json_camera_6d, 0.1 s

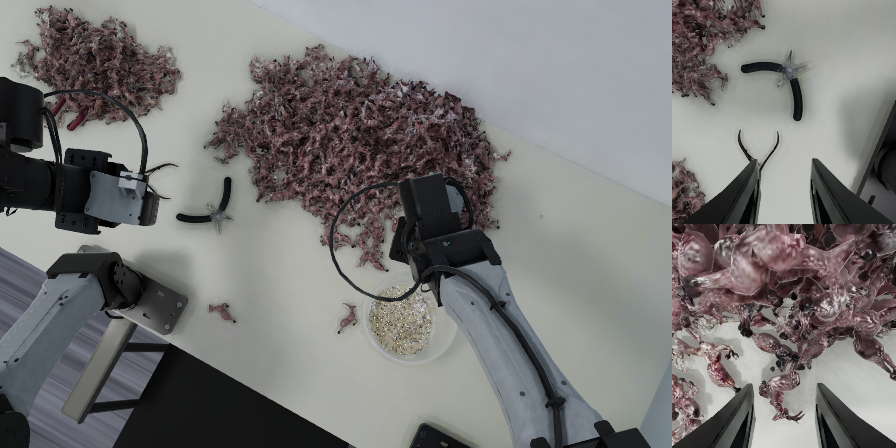R 140 28 732, 7 -6 100, 96 26 -5, 41. L -286 -36 630, 35 6 94, -14 99 -1, 35. Camera 753, 0 -15 -99
{"right": {"position": [0.140, 0.028, 0.732], "rotation": [0.254, -0.965, -0.072, 0.965, 0.258, -0.053], "gripper": 0.041}, "left": {"position": [-0.286, -0.036, 0.630], "rotation": [0.926, 0.128, -0.354, -0.140, 0.990, -0.007], "gripper": 0.035}}

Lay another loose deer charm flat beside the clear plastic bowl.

{"right": {"position": [0.140, 0.028, 0.738], "rotation": [0.253, -0.964, -0.076, 0.965, 0.257, -0.050], "gripper": 0.042}, "left": {"position": [-0.286, -0.036, 0.630], "rotation": [0.926, 0.128, -0.354, -0.140, 0.990, -0.007], "gripper": 0.037}}
